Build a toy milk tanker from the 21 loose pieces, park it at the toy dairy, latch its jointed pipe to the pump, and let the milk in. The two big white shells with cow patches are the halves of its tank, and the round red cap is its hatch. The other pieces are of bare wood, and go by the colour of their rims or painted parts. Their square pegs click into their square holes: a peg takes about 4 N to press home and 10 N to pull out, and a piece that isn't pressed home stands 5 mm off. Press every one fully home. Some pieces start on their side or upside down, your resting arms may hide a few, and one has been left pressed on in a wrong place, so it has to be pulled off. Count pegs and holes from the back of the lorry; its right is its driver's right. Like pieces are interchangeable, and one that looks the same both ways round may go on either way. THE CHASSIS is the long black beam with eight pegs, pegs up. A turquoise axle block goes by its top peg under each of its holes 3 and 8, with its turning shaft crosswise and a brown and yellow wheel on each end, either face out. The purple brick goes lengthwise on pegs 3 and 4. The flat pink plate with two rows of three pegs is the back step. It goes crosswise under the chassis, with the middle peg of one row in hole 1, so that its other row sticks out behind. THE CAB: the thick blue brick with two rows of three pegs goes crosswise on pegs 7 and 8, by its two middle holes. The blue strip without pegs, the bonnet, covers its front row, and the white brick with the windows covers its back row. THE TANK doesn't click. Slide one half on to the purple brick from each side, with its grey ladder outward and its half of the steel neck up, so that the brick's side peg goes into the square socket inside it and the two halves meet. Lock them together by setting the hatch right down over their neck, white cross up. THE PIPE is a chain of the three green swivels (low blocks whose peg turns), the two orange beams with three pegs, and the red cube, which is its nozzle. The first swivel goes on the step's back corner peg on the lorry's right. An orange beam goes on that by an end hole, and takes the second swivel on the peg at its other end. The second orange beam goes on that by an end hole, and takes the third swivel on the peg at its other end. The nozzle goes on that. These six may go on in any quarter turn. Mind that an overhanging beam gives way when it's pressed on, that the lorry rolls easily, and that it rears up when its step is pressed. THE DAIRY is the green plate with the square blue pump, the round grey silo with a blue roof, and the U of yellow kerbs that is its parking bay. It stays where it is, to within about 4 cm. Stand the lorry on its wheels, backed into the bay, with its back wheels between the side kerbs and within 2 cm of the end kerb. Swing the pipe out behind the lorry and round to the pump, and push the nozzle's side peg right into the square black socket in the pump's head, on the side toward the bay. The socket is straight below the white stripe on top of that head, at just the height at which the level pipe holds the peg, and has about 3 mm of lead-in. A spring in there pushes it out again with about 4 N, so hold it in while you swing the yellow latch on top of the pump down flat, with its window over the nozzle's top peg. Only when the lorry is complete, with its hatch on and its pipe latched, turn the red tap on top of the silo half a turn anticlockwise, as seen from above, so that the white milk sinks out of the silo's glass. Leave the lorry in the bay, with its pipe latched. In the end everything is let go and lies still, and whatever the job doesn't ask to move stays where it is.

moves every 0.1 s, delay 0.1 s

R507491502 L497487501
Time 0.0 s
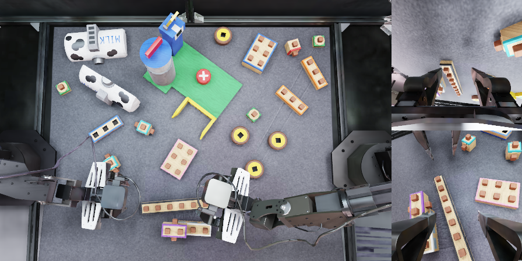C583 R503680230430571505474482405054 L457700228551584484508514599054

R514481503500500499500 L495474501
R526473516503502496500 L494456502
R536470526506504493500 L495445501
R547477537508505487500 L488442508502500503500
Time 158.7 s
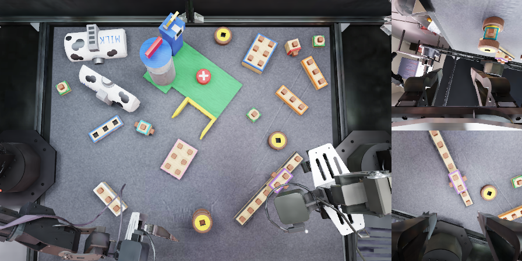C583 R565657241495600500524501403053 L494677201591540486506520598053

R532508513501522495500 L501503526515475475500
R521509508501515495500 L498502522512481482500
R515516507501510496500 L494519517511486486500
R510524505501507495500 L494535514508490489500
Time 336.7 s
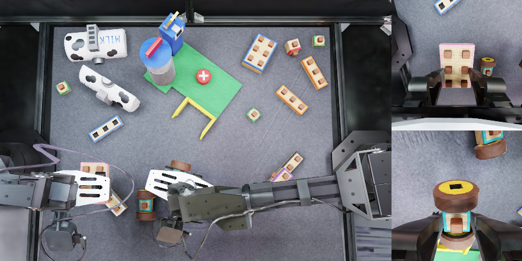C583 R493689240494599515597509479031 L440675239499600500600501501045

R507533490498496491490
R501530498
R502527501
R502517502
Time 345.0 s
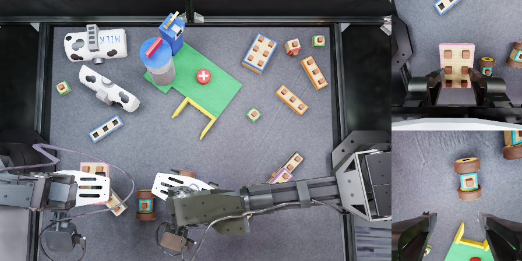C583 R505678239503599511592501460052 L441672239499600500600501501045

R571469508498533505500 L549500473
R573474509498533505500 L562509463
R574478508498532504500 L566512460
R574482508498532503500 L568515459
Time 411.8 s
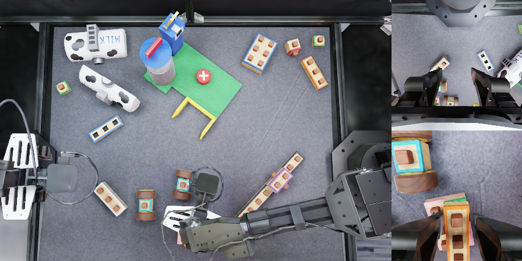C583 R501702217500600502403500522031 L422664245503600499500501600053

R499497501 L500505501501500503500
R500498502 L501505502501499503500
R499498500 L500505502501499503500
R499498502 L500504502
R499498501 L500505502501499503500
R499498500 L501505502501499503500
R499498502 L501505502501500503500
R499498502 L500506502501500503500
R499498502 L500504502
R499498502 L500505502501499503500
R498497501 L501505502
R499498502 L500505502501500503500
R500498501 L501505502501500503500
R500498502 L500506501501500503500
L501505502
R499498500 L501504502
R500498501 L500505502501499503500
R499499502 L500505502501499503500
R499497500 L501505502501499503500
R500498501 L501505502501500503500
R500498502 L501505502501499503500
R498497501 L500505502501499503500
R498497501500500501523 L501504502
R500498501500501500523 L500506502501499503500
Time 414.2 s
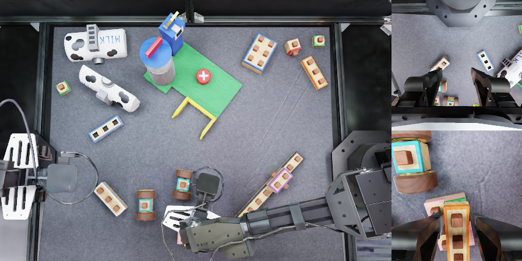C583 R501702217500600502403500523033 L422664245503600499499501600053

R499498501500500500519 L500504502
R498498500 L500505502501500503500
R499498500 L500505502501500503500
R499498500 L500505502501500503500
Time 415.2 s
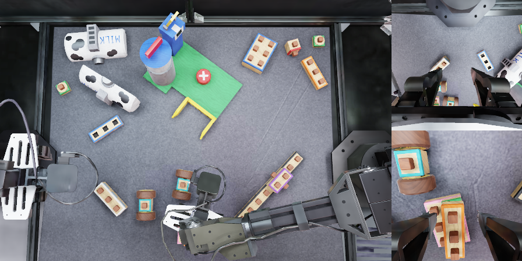C583 R502693219504600503403503523052 L422664245503600499500501600053

R517459543499492503500 L501505502501499503500
R526475562499491502500 L500505502501500503500
R532486568499491500500 L500505502
R536490566499490501500 L501505502501499503500
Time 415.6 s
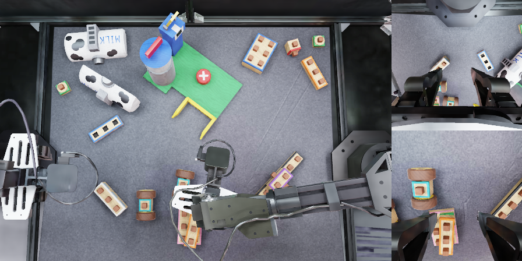C583 R511684237503600503401503511052 L422664245503600499500501600053

R539493563499490501500 L500505502501499503500
R541493561498490501500 L501505501501500503500
R544495561499490501500 L501505501500499503500
R545495559499490501500 L500505502501500503500
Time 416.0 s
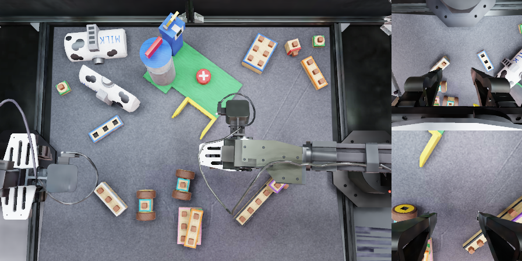C583 R526683261503600502400504496052 L422664245503600499500501600053

R547496559499490501500 L500505502501499503500
R549497556499490501500 L501505502
R550498557499491501500 L500505501501500503500
R553500554499491501500 L500505502501499503500
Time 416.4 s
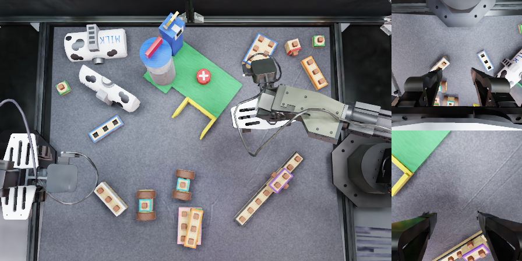C583 R543682282504600501402504481052 L422664245503600499500501600053

R554499553499491502500 L500505502501500503500
R555499551499490502500 L501505502501499503500
R556499549500490501500 L500505502501500503500
R557500547500490501500 L501505502501500503500
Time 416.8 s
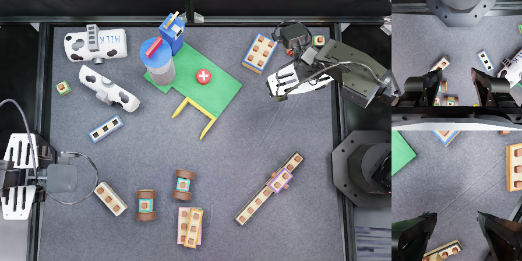C583 R563682300503600501406503466052 L422664245503600499500501600053

R559500547500490502500 L500505502501499503500
R551512540500492502500 L500505501
R543523533500494502500 L501504502
R522535518500496501500 L500505502
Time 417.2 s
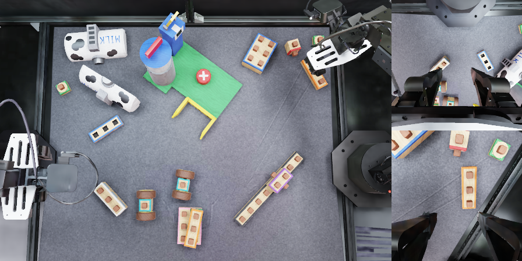C583 R583685315502600502411502454052 L422664245503600499499501600053

R507540507 L501505502501500503500
R499537502 L501504502
R498532500 L500505502501500503500
R498519500 L500505502
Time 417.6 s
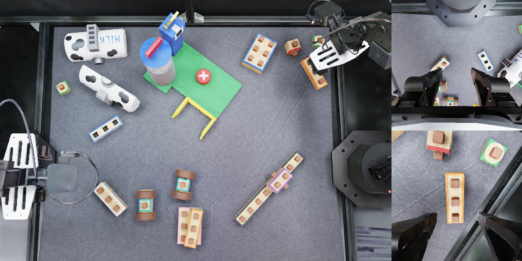C583 R586697317502600502411502454052 L422664245503600499499501600053

R497510500 L500505502501499503500
R497504499 L500506502501500503500
R497503499 L501505502501500503500
R497502499 L501505502501499503500
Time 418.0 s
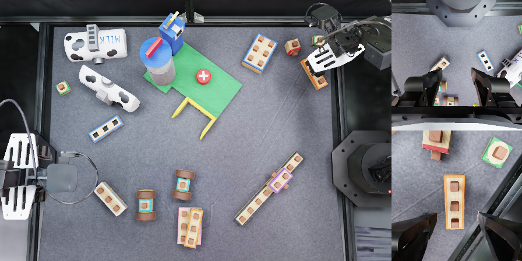C583 R586699317502600502411502454052 L422664245503600499499501600053

R497502500 L500506502501500503500
R496502499 L501505502500500503500
R497502500 L500505502501500503500
R497502500 L500505502501500503500
R497502500 L500505501501499503500
R497502500 L500506502501499503500
R497502499 L501505501501499503500
R497502499 L500505501501500503500
R497502500 L500505501501500503500
R496508499 L500505502501500503500
R494515498 L501505501
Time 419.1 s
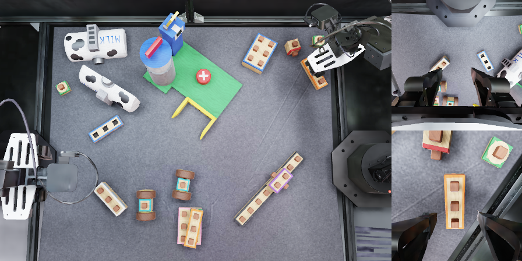C583 R586700317502600502411502454052 L422664245503600499499501600053

R495513498 L501505501501500503500
R496512499 L501505501501500503500
R496512500 L500505502501500503500
R497513499 L501505502501500503500
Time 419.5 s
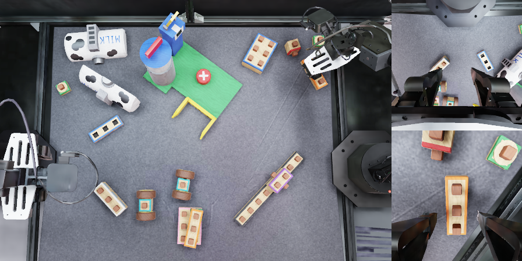C583 R585704317502600502412502453052 L422664245503600499499501600053

R496510499 L501505502501499503500
R497510499 L500505501500500503500
R497510499 L500505501501500503500
R497511499 L500505502501500503500
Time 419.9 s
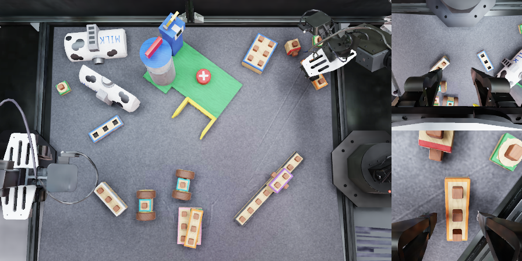C583 R585706317501600502412502453052 L422664245503600499499501600053

R498511499 L501505502501499503500
R497507499 L501505502501499503500
R497505499 L501505501501500503500
R497503499 L500505501
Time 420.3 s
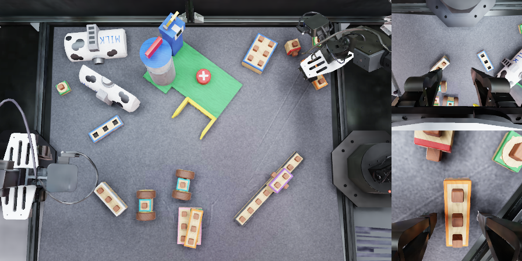C583 R585709317501600502412502453052 L422664245503600499499501600053

R498503499 L500505502501499503500
R497502499 L500505502501500503500
R497502499 L501505502501500503500
R497502500 L501505501501500503500
R498503499 L501505502501499503500
R497502500 L500504501
R497502499 L500505502
R497502499 L500505501
R497501499 L501505502501500503500
R497501499 L500505501501500503500
R497502499 L501505502501500503500
R498502499499501501460 L501505502501500503500
R497502499499501501460 L501505501
R498502500499501500461 L500505502
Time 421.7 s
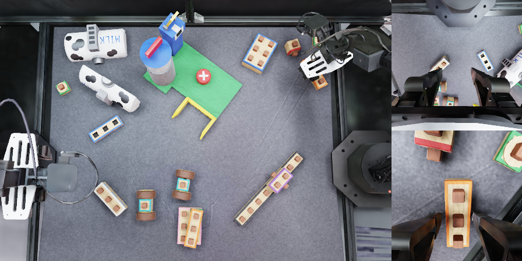C583 R585709317501600502412502453035 L422664245503600499499501600053

R498502499499501500469 L501504501
R498502500500500501469 L500505502501500503500
R498502500499501501469 L500505501501500503500
R498502499 L500505502501499503500
R497502499 L501505501501500503500
R498502500 L500505501501500503500
R498502500 L501505501
R498502500 L501505502501500503500
R497502499 L500505502501500503500
R498502499 L501505502501499503500
R497502499 L501505501501500503500
R497502500 L501505502501500503500
R497502500 L500505502501500503500
R497502499 L500505501500499503500
R498501500 L501505502
R498502499 L501505502501500503500
R497502500 L501505502501500503500
R498502500 L501505501501500503500
R497501500 L500505501501500503500
R498489500 L500505502
R498476500 L500505502
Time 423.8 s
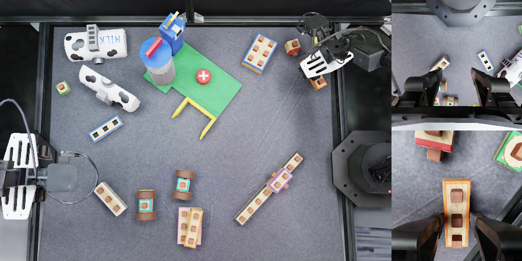C583 R585709316501600500412501453031 L422664245503600499499501600053

R495458500 L501504501
R493446502502500501490 L501505502501500503500
R476453487502495500490 L500505502
R459463473502491500490 L500505502501500503500
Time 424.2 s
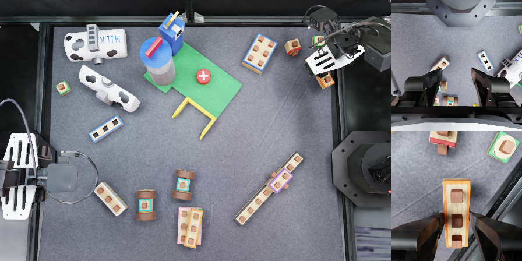C583 R584694314502600500412502453031 L422664245503600499499501600053

R445479458501486501490 L501505501
R440489452501484501490 L501505502501500503500
R441494449501484501490 L501505502501500503500
R442497445501485501490 L501505501501499503500
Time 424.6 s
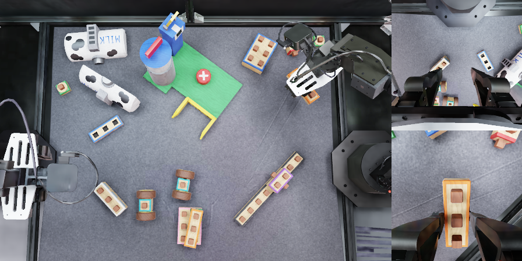C583 R565689297503600500421502438031 L422664245503600499499501600053

R443496444501485502490 L500505502
R444497442500485501490 L500504502
R448499440500485501490 L500505501
R449499438500486501490 L501505502501500503500
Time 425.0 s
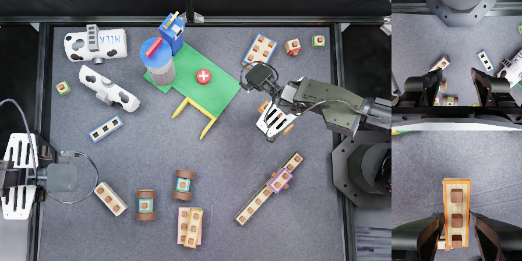C583 R547689275503600501433502426031 L422664245503600499499501600053

R449498435500485502490 L501505501501500503500
R452499434500486502490 L500505501501500503500
R455498432500486502490 L501504501
R457498430500486502490 L501505502501500503500
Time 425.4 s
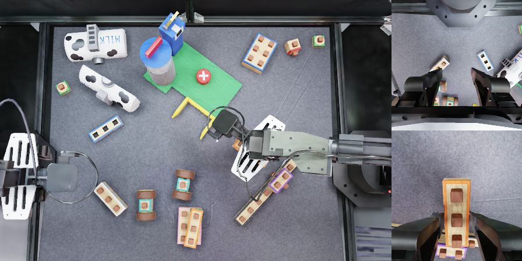C583 R532689252502600501447502415031 L422664245503600499499501600053

R463508437500487502490 L500505501501500503500
R469519445500489502490 L500505502
R480531468500494502490 L501505502
R488536484499497502490 L501505502501500503500
